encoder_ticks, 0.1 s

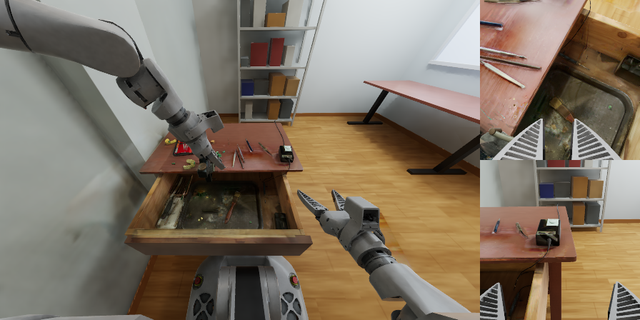R joints -127 3 8 -163 5 -17 5, 346 -261 79, 93 -1 -36, -1 -100 0, 119. L joints -93 55 140 -127 -100 48 -9, 449 105 136, 22 -34 -92, -89 -45 -5, 31. Base. Camera 54 24 513, 74 0 -67, 0 -100 -1
606,2087,2135,196,2101,1852,2107,119,993,2672,3637,601,912,2591,1949,31,0,0,2048

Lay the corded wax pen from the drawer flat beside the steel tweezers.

606,2087,2135,196,2101,1852,2107,119,1037,2686,3603,565,836,2567,2069,25,0,0,2048
